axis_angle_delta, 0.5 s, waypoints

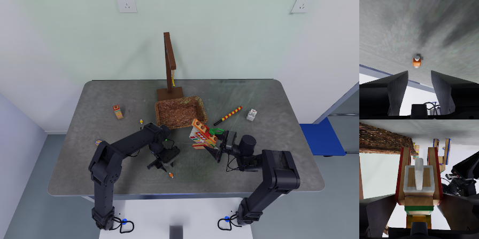R 328 -163 128, 40 91 -5, -91 40 -6, 63. L 223 33 54, -41 -33 -85, 61 -79 2, 33. Camera -92 -8 955, 56 -2 -83, -3 -100 1

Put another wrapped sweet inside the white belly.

right position: 0.0 0.0 0.0; rotation: 0.11 0.88 0.47 0.1; gripper: 2.2
left position: -2.0 -0.9 -3.4; rotation: 0.65 0.34 -0.68 1.3; gripper: 3.3
